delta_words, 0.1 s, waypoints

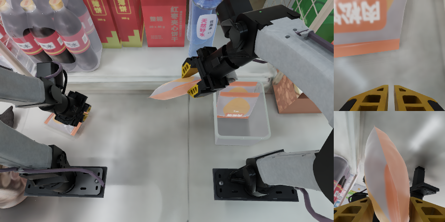R 40 500 313, -61 79 2, 30 26 -92, 33. L -294 698 329, 14 96 26, 43 -29 86, 4. Camera 783, -3 90 43, 100 3 0

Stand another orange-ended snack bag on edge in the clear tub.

R right 130 up 4 near 19 tipnear 14 cw 19 tipright 19 close 3 L left 1 away 1 open 1
